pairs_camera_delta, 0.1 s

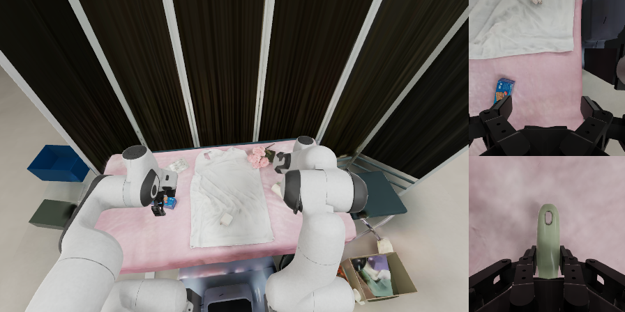R 336 132 1231, 6 62 78, 69 54 -48, 27. L -284 195 891, 2 63 77, 4 77 -63, 85. Camera 1124, -3 -62 -79

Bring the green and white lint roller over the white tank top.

R: position x=-6 y=+16 z=+28 rotation rx=+0.1 ry=-2.1 rz=-0.1 grip=-26
